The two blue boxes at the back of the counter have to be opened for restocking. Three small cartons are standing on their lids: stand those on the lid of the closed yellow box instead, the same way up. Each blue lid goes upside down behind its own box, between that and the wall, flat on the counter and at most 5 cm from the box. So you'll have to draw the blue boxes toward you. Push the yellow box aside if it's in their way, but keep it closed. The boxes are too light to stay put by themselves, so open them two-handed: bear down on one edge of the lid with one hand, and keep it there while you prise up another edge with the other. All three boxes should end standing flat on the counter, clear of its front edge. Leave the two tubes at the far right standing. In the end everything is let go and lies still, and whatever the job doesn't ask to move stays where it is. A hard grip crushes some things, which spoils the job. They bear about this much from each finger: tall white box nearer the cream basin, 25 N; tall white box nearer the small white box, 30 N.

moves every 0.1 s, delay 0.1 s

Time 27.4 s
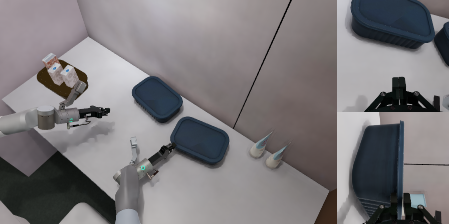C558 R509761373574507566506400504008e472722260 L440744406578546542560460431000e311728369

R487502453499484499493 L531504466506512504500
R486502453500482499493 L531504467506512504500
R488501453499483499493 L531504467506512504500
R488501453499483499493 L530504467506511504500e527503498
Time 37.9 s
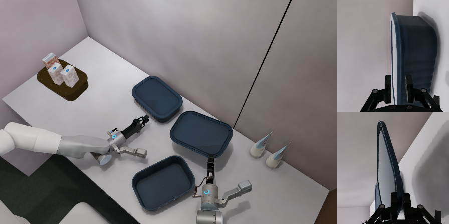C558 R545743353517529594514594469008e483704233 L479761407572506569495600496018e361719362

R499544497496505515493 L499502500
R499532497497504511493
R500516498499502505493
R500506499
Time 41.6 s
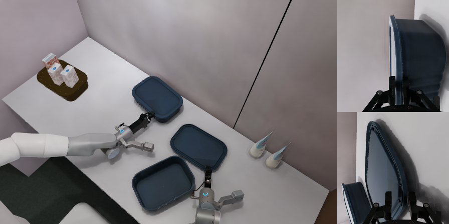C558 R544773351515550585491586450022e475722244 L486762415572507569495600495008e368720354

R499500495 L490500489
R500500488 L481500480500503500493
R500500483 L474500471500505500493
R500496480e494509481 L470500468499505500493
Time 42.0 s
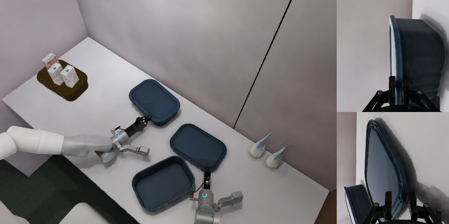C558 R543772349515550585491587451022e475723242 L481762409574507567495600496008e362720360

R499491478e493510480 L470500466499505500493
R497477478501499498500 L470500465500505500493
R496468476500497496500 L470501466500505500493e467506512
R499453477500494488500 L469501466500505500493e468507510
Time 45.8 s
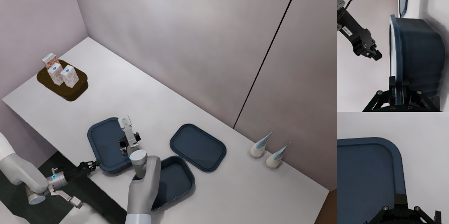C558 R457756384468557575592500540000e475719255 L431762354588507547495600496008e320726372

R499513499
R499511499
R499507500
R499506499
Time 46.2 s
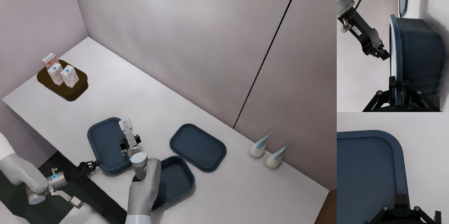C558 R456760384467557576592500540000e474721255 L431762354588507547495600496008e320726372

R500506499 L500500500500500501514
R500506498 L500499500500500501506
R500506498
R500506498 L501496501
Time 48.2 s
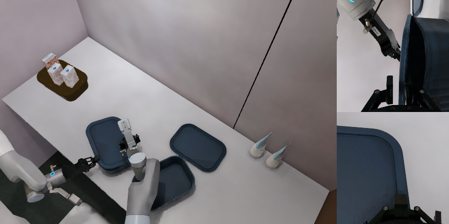C558 R456759384468556576592499539000e474721255 L432754355588501547499600499011e321722374

R498507496 L502495501501500499493
R498507496 L502495500501500499493
R498507496 L502496500500500499493
R498507496 L502496501
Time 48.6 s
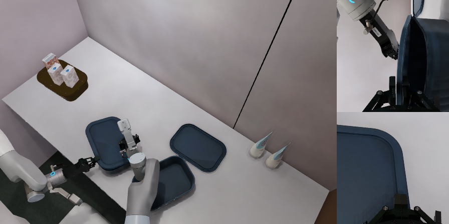C558 R456759384468556576592499539000e474721255 L432754355588501547499600499008e321722374

R498507496 L502496501
R498507496 L501496500
R498507496 L501497500
R497507496 L501498500
R497507496
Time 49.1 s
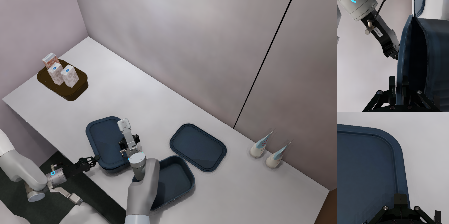C558 R456759384468556576592499539000e474721255 L433753355588501547500600499008e321722374

R497507496
R497507496
R497507496
R497507496
R498506496 L500498501500500501493
R498506496 L501496501499500503493
R498505497 L502493502497500506493
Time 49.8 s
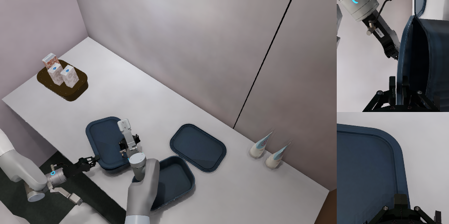C558 R456759384468556577592499539000e474721255 L433752355588502547499600499008e322721374

R499505497 L503490502496500508493
R502500499 L503488502496500508493
R506495501 L503488502496500507493
R519483499500503501500 L502488503500500502493
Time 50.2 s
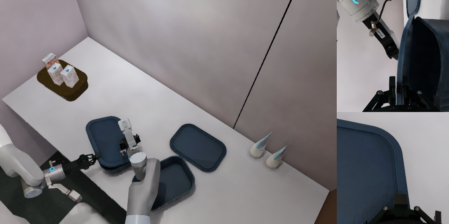C558 R456759384467557576592500540000e475720254 L434748356587513547489599493008e324714377

R532471497503506501500 L501487502503500498493
R547461487507510500514 L498489502507500492493
R553457478509514501507 L496489501510501486493
R553462467509517501522 L494490505502501483493
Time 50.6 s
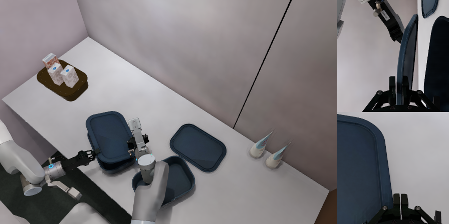C558 R469749380474553581595500530005e477718248 L435739357588501547499600501008e325709379

R548467460509519501516 L495485510495501482493
R543470454509521500540 L498467518483503480493
R541473451509522500535 L501457522473506480493
R529480461506516500537e490499457 L502453530467506480493e465498498
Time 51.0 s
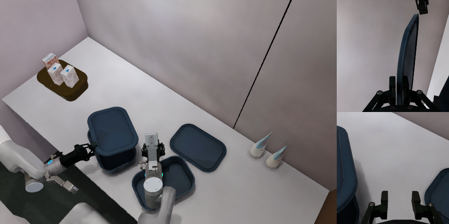C558 R488736364499542591600500502040e477718228 L435729361588483544526595484007e318713377

R520487472504511499521e492499472 L504457534464506481493e468501496
R508492487503505500511 L504470541461505484493
R503495496 L506477544461506485493
R501494501 L506483547461505486493
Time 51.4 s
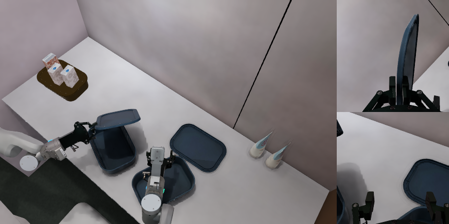C558 R495733355511539592599500488069e474717217 L437713375588485545544563436008e307712377

R501492502 L506487549461504487493
R501492501 L507494548460503487493
R501492501 L507500549460502487493
R501494501 L507511547460501488493
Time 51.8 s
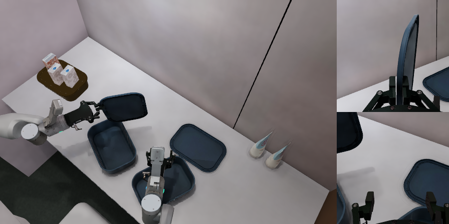C558 R495733355511538592599500488069e474717217 L441708394589495545545506411008e304711376

R501497501 L507518547460500489493e506517495
R501497501 L508527546460499489493e510521495
L507533547458497489493
L507538545458497491493
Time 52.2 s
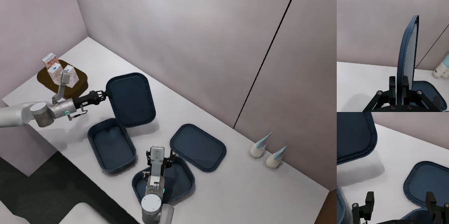C558 R495732355511537592599500488069e474717217 L445715412589507544541448425008e306716375

L508537543460497491493
L506539536464496493493
L504543529467495495493
L503546518471495497493
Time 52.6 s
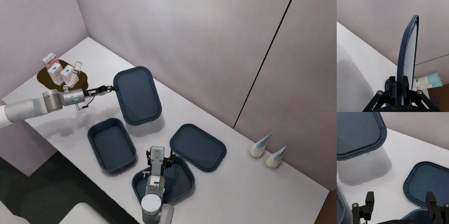C558 R495732355511537592599500488069e475717217 L448732429589522540534410473008e315723373

L502550511475495500493e519523488
L501553503478495502493e519527485
L500554498478494502493
L500542496484496502493
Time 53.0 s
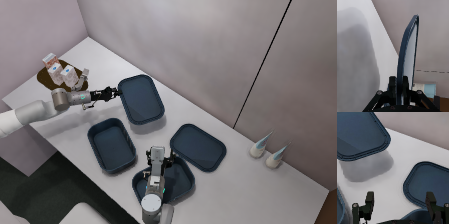C558 R495732355511537592599500488069e475717217 L449751432585536537536407507008e322730369

L500529498490497502493
L500515499495498501493e508513490
L500508499e506512491
L500504497
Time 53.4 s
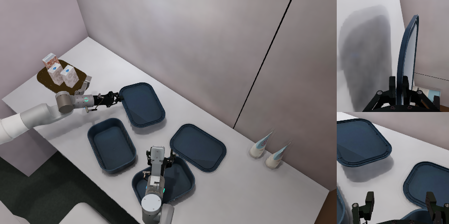C558 R495732355511537592599500488069e475717217 L449757432584541537538409515008e325733367

L499505498
L499504498
L499504499
L500503499
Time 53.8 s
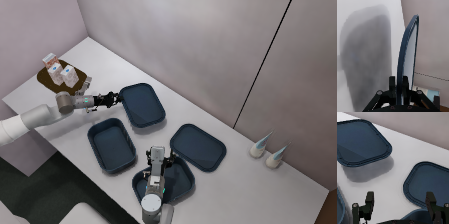C558 R495732355511537592599500488069e475717217 L449757432584541536537409516008e325734366

hold
hold
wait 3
L499505499
L499510499499500501493
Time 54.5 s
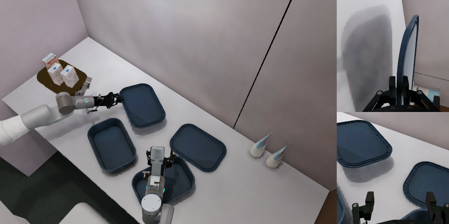C558 R495732355511537592599500488069e475717217 L449758432584541536537409516008e325735366

L498521498498500504493
L499526498498501505493e510511490
L500524497499501503493e510512489
L500519498498499501493
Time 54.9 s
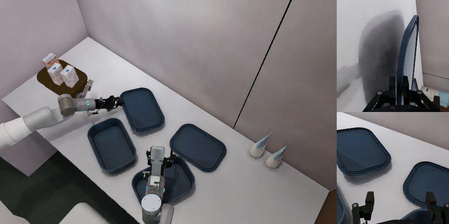C558 R495732355511537592599500488069e475717217 L448767431582545535542411517008e327737364

L499512500
L500506500
L501505499499500501514
L501505499498500503500e507503497
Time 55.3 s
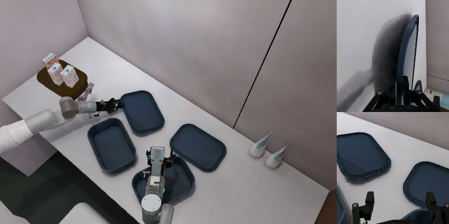C558 R495732355511537592599500488069e475717217 L448771431581546535543411518008e328738362

L501504499498500504513e509502497
L501502500498500503500
L500502500
L501498501
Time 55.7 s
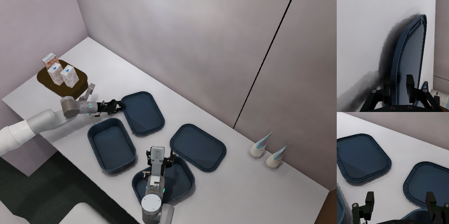C558 R495732355511537592599500488069e475717217 L447773431579551534547414520021e330739362

L501498500
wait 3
L498499499
L495499498
L488500496
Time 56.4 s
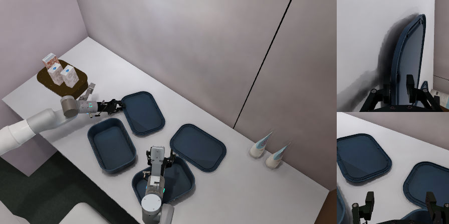C558 R495732355511537592599500488069e475717217 L448772430579551534547414520021e330738362

L483502494
L481496493
L480489492
L478471492504502500509e478505495
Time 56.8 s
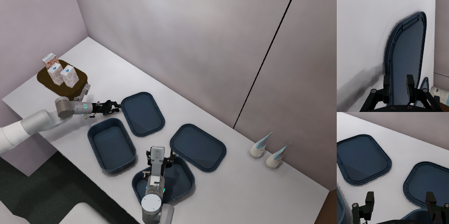C558 R495732355511537592599500488069e475717217 L442770428579552534547414520021e323740361

L477460491507504501509e478503496
L480446492514507502533
L483439494521511504529
L487450496519510503530
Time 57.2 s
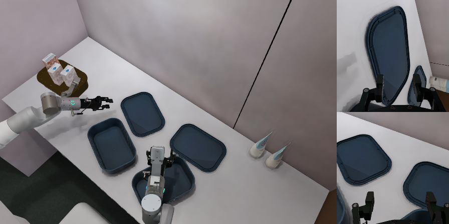C558 R495732355511537592599500488069e475717217 L434753424580549534551414504046e315739361

L491463499514507502516
L496484499506503501508
L499494500
hold
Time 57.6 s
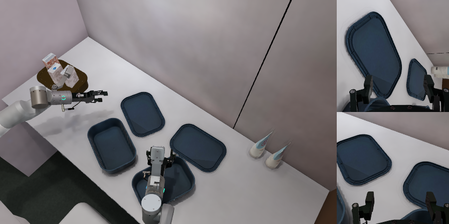C558 R495732355511537592599500488069e475717217 L431740423582545535552416486068e310735364

hold
hold
hold
hold
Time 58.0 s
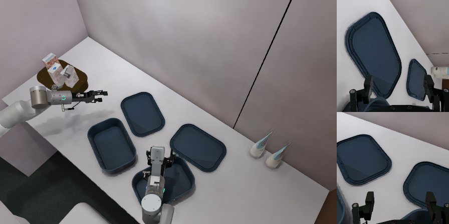C558 R495732355511537592599500488069e475717217 L431740423582545535552416486068e310735364

hold
hold
hold
hold
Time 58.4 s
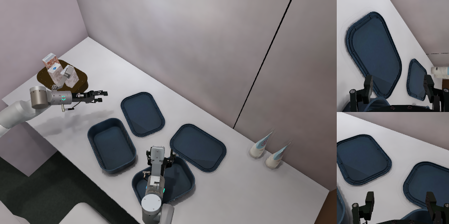C558 R495732355511537592599500488069e475717217 L431741423582545535552416486068e310735364

hold
hold
hold
hold
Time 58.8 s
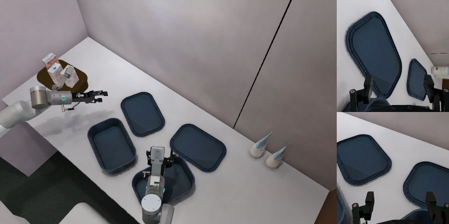C558 R495732355511537592599500488069e475717217 L431741423582545535552416486068e310735364

done
